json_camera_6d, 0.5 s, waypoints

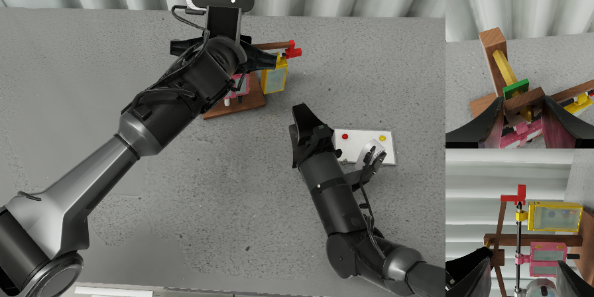R 124 -39 665, -28 -84 46, 5 46 88, 50. L 12 -162 662, 17 -38 91, 98 15 -12, 29. Camera 715, -4 -47 -88
{"right": {"position": [0.124, -0.039, 0.665], "rotation": [0.958, -0.274, 0.089, 0.050, 0.464, 0.884], "gripper": 0.050}, "left": {"position": [0.012, -0.162, 0.662], "rotation": [0.092, -0.910, -0.404, 0.980, 0.154, -0.123], "gripper": 0.029}}

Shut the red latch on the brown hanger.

{"right": {"position": [0.124, -0.039, 0.665], "rotation": [0.955, -0.281, 0.093, 0.051, 0.463, 0.885], "gripper": 0.050}, "left": {"position": [0.011, -0.161, 0.664], "rotation": [0.097, -0.914, -0.395, 0.981, 0.154, -0.116], "gripper": 0.052}}
